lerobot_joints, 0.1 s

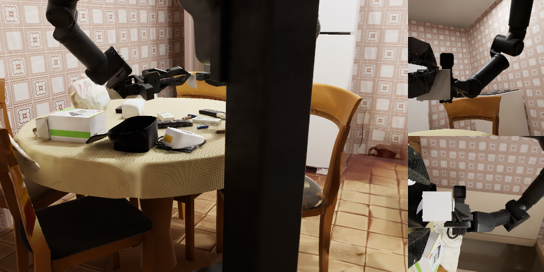R joints -16 -35 41 -66 -42 -39 86, 302 -79 211, -22 97 1, 97 22 11, 67. L joints -62 47 -114 -92 -59 -14 56, 289 -22 237, -5 -99 12, 14 -13 -98, 3. Camera -1059 612 435, 85 -45 -28, -46 -89 0
{"right_j1.pos": -16.0, "right_j2.pos": -35.4, "right_j3.pos": 41.5, "right_j4.pos": -66.0, "right_j5.pos": -42.3, "right_j6.pos": -39.5, "right_j7.pos": 85.9, "right_grip.pos": 71, "left_j1.pos": -62.3, "left_j2.pos": 47.4, "left_j3.pos": -113.9, "left_j4.pos": -91.6, "left_j5.pos": -58.9, "left_j6.pos": -14.2, "left_j7.pos": 56.2, "left_grip.pos": 3}

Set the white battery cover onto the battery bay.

{"right_j1.pos": -15.8, "right_j2.pos": -35.4, "right_j3.pos": 41.9, "right_j4.pos": -67.1, "right_j5.pos": -41.6, "right_j6.pos": -39.1, "right_j7.pos": 84.4, "right_grip.pos": 71, "left_j1.pos": -62.2, "left_j2.pos": 47.3, "left_j3.pos": -113.8, "left_j4.pos": -91.6, "left_j5.pos": -59.1, "left_j6.pos": -14.0, "left_j7.pos": 55.9, "left_grip.pos": 0}
